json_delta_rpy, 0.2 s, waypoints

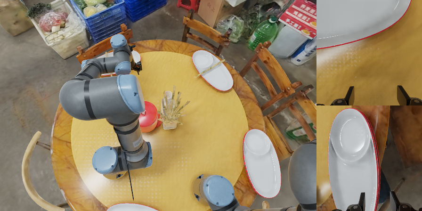R 235 -642 138, -10 48 -87, 20 -85 -49, 40. L 541 305 75, 7 -9 -99, 44 -89 11, 64. Camera -51 -5 1074, 39 10 -92, 24 -97 0

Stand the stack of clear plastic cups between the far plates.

{"right": {"position": {"x": 0.0, "y": 0.1, "z": 0.0}, "grip": 0.45}, "left": {"position": {"x": -12.5, "y": -75.0, "z": 23.8}, "rotation": {"roll": -7.7, "pitch": 12.9, "yaw": -3.8}}}
